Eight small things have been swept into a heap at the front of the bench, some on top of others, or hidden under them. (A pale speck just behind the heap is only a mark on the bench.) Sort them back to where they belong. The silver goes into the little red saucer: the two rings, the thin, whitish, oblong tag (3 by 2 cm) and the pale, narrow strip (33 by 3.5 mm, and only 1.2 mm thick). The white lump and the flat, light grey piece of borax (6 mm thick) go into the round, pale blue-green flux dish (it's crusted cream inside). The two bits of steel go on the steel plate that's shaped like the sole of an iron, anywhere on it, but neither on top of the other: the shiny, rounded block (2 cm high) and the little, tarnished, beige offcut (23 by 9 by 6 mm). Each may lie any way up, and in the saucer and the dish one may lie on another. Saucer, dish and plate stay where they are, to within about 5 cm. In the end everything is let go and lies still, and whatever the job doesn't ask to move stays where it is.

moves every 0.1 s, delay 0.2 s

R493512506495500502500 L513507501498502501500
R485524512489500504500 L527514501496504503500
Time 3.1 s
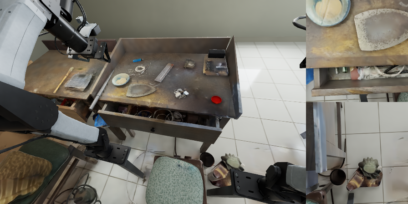C551 R609563322513588545597499474098 L434565364509590543598501478098

R476539520486500505500 L543524503494507504493
R473548523486502504500 L551529505494507506493
R472551525487504503500 L554532505494507507486
R472551525487506502500 L555532504494507508489
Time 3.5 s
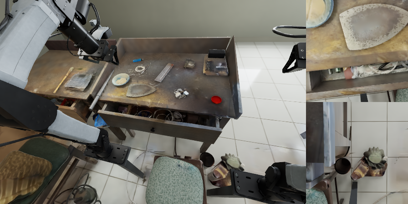C551 R602571327507593536598501479098 L444570364510592538595503468093

R471551525486506502500 L554532504494507508485
R471552526486506503500 L555532505494508508489
R471552527487506503500 L556531506495510507485
R470552527487505502500 L558527507496511506489
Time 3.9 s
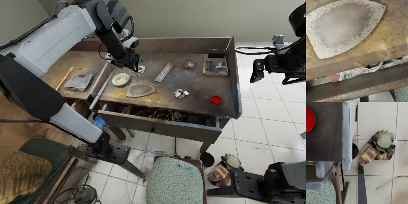C551 R591589336503598520598501480098 L464582365507596528589507454074

R471548524488505502500 L561522509497512504485
R473543524490504502500 L562521509496513504489
R479529524495504501500 L563523508496513503485
R482518524499504501500 L562525506495514503489
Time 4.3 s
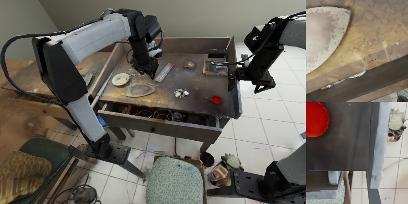C551 R581608342500600502598500478098 L484594366502598518580509440054

R488505519503503501500 L563525504496515501493
R493498514504503501500 L565526504497516498500
R496494511504502501500 L565526502499516495500
R496494510504501501500 L565527501500516492500
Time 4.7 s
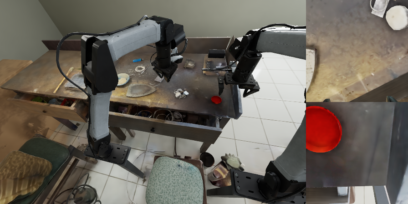C551 R577617346501600495597498476098 L501603369500599513571509430040

R496494510504501500500 L559527500500515492500
R496494510503501500500 L552527500499513493500
R497494508 L537524499498510496500
R498497505 L527520499498507497500
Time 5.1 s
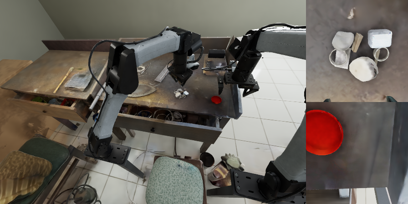C551 R576616347501600497597499475098 L522616371506599512558506419039

L518510498499505497500
L514501498500503497500
L512497498500503497500
L511497498500502497500
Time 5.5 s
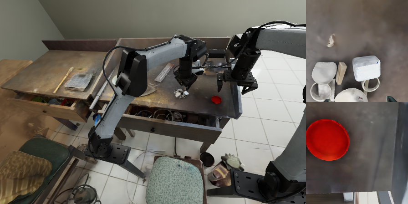C551 R576615349500600499597499474098 L527623371507599509553504416039

L509499497499502498500
L508500496
L507500496
L504500497
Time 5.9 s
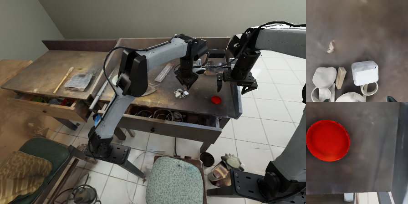C551 R576615349500600499597499474098 L529622371508599510553504415039

L502499499
hold
hold
hold
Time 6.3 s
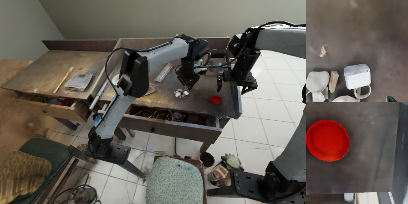C551 R576615349500600499597499474098 L530622370509599509552503414039

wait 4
L499503500499495501500
L498505498498490501500
L497508498497485502500
L496508496496482502500
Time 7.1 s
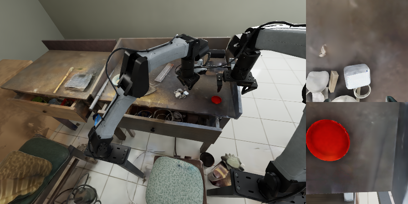C551 R576615349500600499597499474098 L530623370509599508552502415039

L496509496496481502500
L497508496497481502500
L498509497498486501500
L499511497499490499500
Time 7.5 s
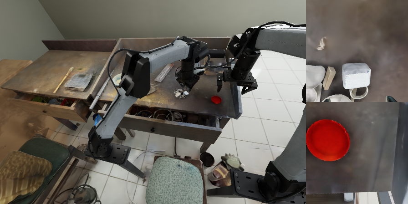C551 R576615349500600499597499474098 L529625369506600506564501423039

L498515496499494501500
L495515494498496503500
L498510497499497502500
L498514497498498502500
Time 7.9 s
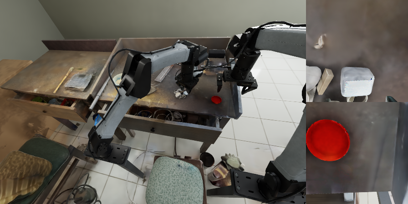C551 R576615349500600499597499474098 L529629369505600505570500429039

L499517498498498503500
L500518499498498503500
L503514501499498502500
L506507503
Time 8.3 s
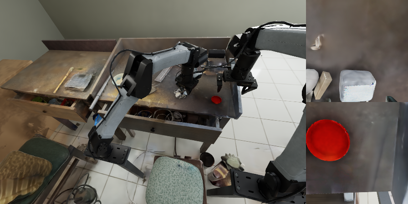C551 R576615349500600499597499474098 L529632369503600503571500430039

L505501503
L503500501
hold
hold
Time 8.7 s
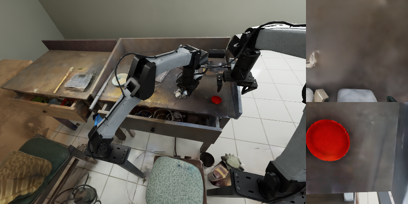C551 R576615349500600499597499474098 L530635370502600503571500430039

hold
L500500499500499501460
L500501499500499501460
L501501500500499500473
L501501500500500500473
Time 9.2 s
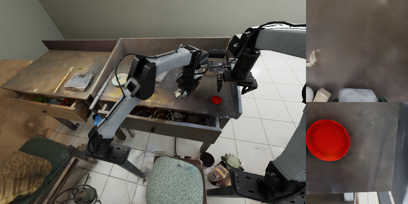C551 R576615349500600499597499474098 L530635370502600503572500430027

L500501500500500500473
L500496500
L500492500
L501484501502500498490
L503478503504500495490
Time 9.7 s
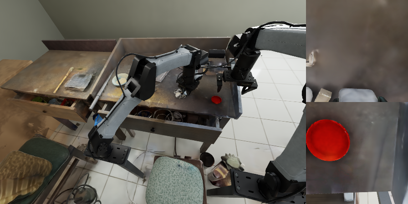C551 R576615349500600499597499474098 L530635369502600503572500431027

L501468502504500494490
L500457501505500493490
L491447504505499493490
L480444506504499495490
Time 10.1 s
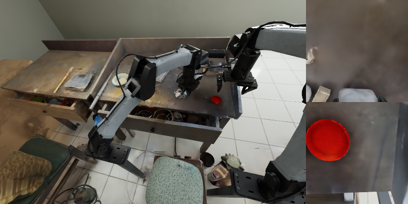C551 R576615349500600499597499474098 L530634369502600503572501431027

L461453511500497501490
L445464516496496505490
L434477523496494505490
L432481524498493502490
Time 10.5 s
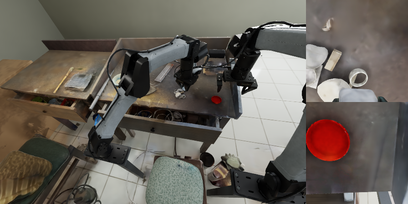C551 R576615349500600499597499474098 L524623368501600502573501432027

L431479520501494499490
L434477519503495497490
L433478518504495497490
L432481517504495497490
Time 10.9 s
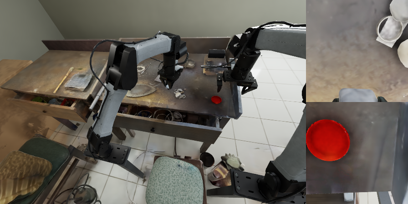C551 R576615349500600499597499474098 L505623374495600496579502438027

L431484516503495498490
L431485515503496498490
L432486516503496498490
L432487515504497498490
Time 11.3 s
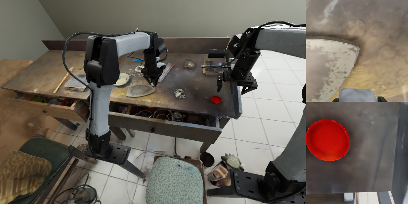C551 R576615349500600499597499474098 L481621380496600496585501447027

L440495513504498498490
L448503510504499498490
L466511504503501499490
L480514499502502499490
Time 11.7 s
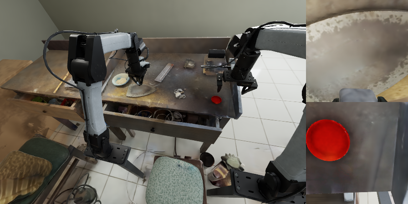C551 R576615349500600499597499474098 L463621384497600496588500453027

L490512498502503499490
L493511498
L493509498
L493508497
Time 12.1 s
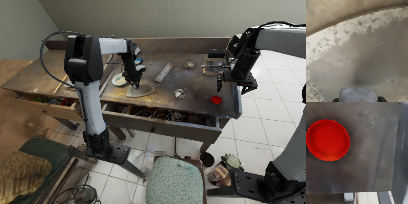C551 R576615349500600499597499474098 L456629386498600498588500453027

L493506496
L493505497
L493503497
L493502497
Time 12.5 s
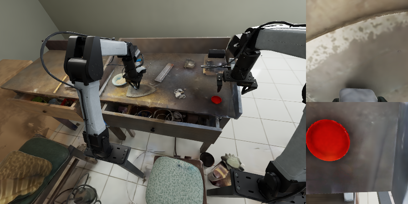C551 R576615349500600499597499474098 L456631386499600499588501453027

L493502497
L493501497
L493501497
L493501497
L494500498
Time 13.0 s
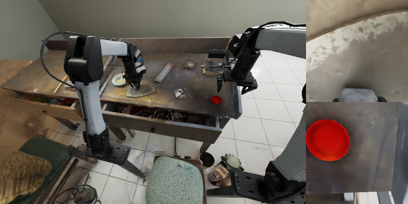C551 R576615349500600499597499474098 L456632386499600498588501453027

L496498500
L496498500
L497498500
L498498499
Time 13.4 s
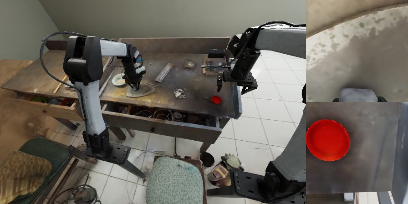C551 R576615349500600499597499474098 L455632385499600498588499452027

L499498500
L499498500
L500498500
L499498500
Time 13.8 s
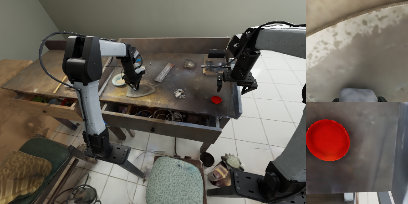C551 R576615349500600499597499474098 L455632385500600498588499452027

R486501505500491501495 L499498500501499501514
R472502510500481501495 L500498500501500501512
R458503514500469500479 L501492502501500501510
R452503515500462500481 L502485505
R453503515500458500474 L503469507
R456503516501457501483 L505453511504500499500
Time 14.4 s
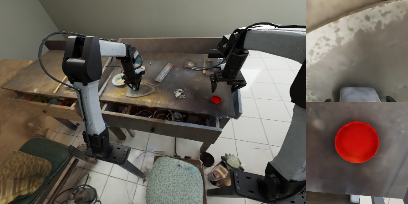C551 R568616352500600499599499490084 L454632385499600498588500452038

R459503516501456501476 L514455510505500498500
R459503515500455500483 L523463508506500498500
R457504515500454500482 L525476503504499498500
R456505516500454500490 L528482500
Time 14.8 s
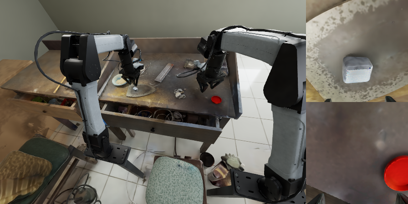C551 R550617358500600499592500538047 L454621385498600496588500452038

R458510515501456501495 L521486501
R459515516502458501500 L515489504503499498500
R472518510501467500500 L511493504
R482521506500475500500 L510493504
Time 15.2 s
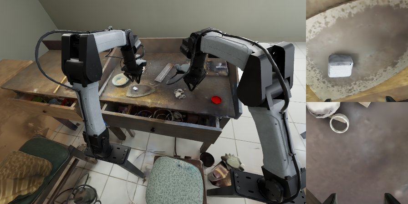C551 R535619363500600500566500575033 L459617384498600497588500453038

R494514503499485500500 L510493504
R498506504500492500500 L509495502
R499501503501496501500 L506498501
R500500503 L503499500
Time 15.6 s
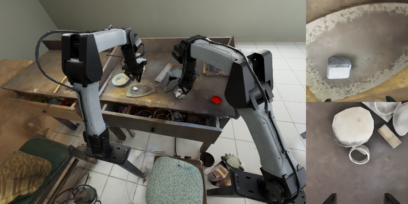C551 R529624364501600499546501589033 L460616385498600499588501453038

hold
hold
hold
hold
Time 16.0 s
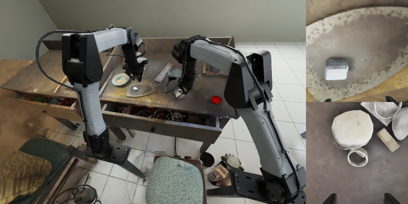C551 R528625365500600499543500590033 L461615385499600499588501453038

hold
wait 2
R498503496
R495506495500502500500
R497511495
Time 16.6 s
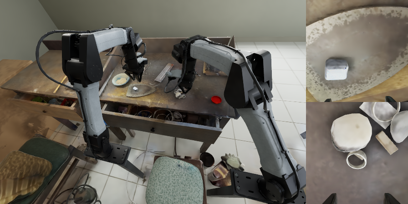C551 R528625365500600500543500590033 L461615385499600499588501453038

R497513496499502499500
R498510496
R498509497
R498513496
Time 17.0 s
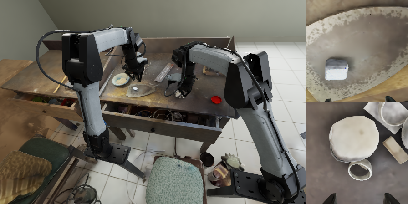C551 R528630365500600499543501590033 L461615385499600499588501453038

R498512496
R497509499
R497510499
R497510501
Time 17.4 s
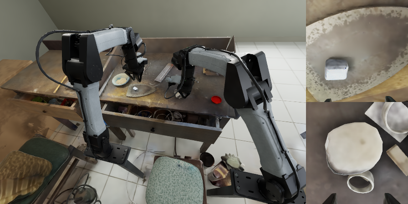C551 R528634365500600499543501590033 L461615385499600499588501453038

R496511502
R496511501
R496506502
R496501502
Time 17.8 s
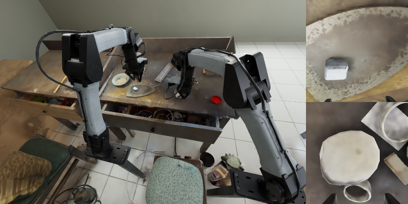C551 R527635366500600500543500590033 L461615385499600499588501453038

R496499503
R496499503
R496499503
R497500501
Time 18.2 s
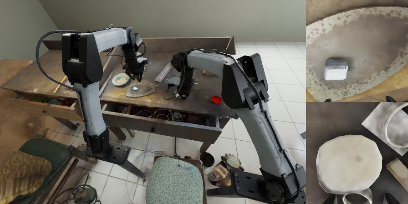C551 R527637366500600499544501590033 L461615385499600499588501453038

R499502499
hold
hold
hold
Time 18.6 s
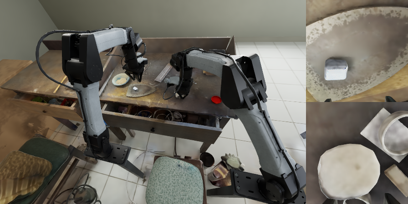C551 R526637366500600499544501590033 L461615385499600499588501453038

R501501500500500500466
R501500500500500500466
R501500500500500500480
R501500500500500500480
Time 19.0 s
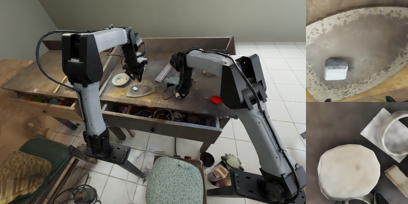C551 R526637366500600499545501590020 L461615385499600499588501453038

R501500500500500500480
R501496501
R500491501
R500484502
R499479504
R499473504503500501490
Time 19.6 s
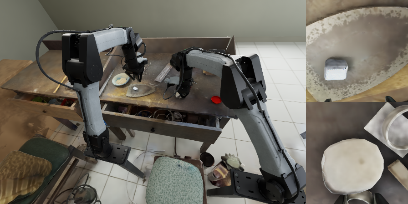C551 R526636365501600498545502590020 L461615385499600499588501453038

R499469504504500502490
R508464502504507502490
R517457500504515502490
R530457498503527501490
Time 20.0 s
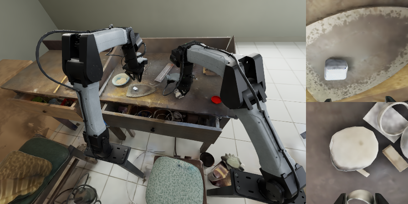C551 R526630365501600498545502590020 L461615385499600499588501453038

R541455498504537501490
R548465495504543501490
R549476490503546500490
R545484489503546500490
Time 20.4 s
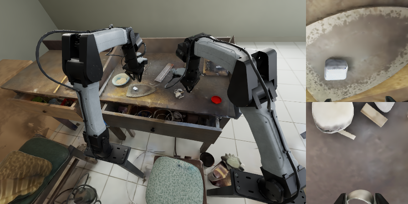C551 R535623364501600496566502575020 L461615385499600499588501453038

R543486489503546500490
R544485490504547501490
R544484490504547501490
R545487490504547501490
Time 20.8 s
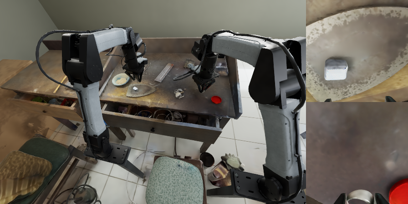C551 R548622360501600495590501544020 L461615385499600499588501453038

R545492489504547500490
R536505490504543500490
R526515492503539500490
R514516494502526500490
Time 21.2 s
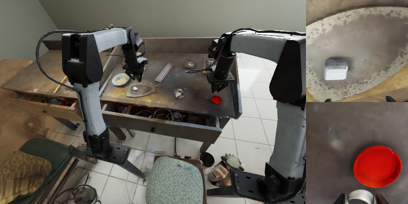C551 R565622357500600496600499493020 L461615385499600499588501453038

R506512495502516501490
R503503497502509501490
R503498497502505501490
R503495498502503501490
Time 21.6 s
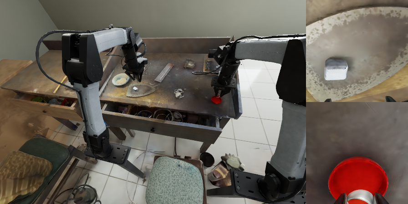C551 R569629356500600497595499469020 L461615385499600499588501453038

R503494498
R503494498
R503493498
R503492499
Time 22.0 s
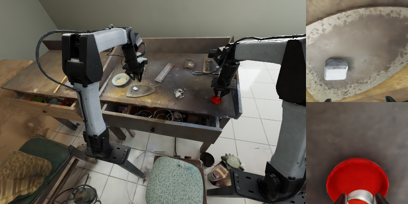C551 R569631356500600497594499466020 L461615385499600499588501453038

R501491501
R500493502
R500497501
hold
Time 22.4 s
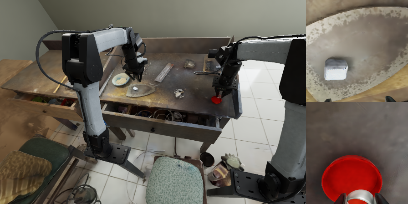C551 R570629355500600498593499464020 L461615385499600499588501453038

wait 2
R501506500 L514501496
R503510501 L527502492
R502513500 L544503486500501500500
R501514499 L553505484
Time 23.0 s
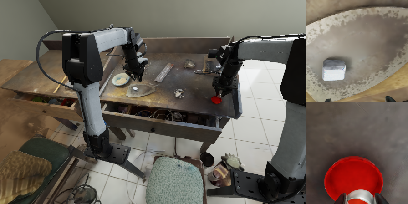C551 R570629356500600500593500464020 L463615384499600499588501452038

R500514498 L558507482499498501505
R500514497497499499490 L558510481498497501505
R500512497497499499490 L558511481498496501506
R500512497497499499490 L558511482499495501500
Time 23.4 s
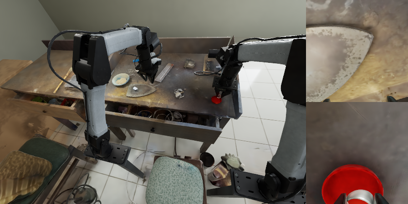C551 R570631356500600501593501464020 L482615379500600501585501447041

R500512497497499499514 L558511482499495501500
R500511497497499500508 L557513482499495502500
R499504499497499500506 L549518485499495502500
R499498501497499500500 L541523488499495501500
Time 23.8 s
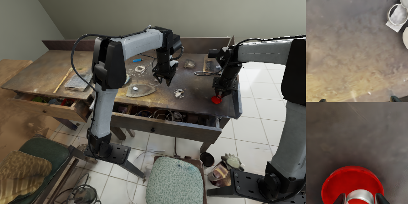C551 R570631356500600501593501464021 L500616373500600501584501445046

R499485502 L524525493499495502500
R499473506 L513526497499496502500
R499466508 L505519500499496502500
R500462508 L502514501499497501500
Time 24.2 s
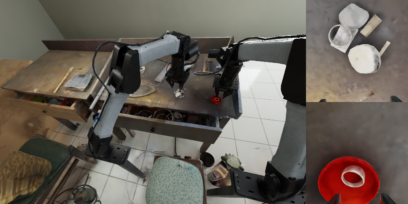C551 R570630355500600498593500464028 L516620368499600501584501445046

R506465499503499500500 L500511500499497502500
R511467491504499500500 L500510500
R514475486504499500500 L500510500
R513486481 L500510501
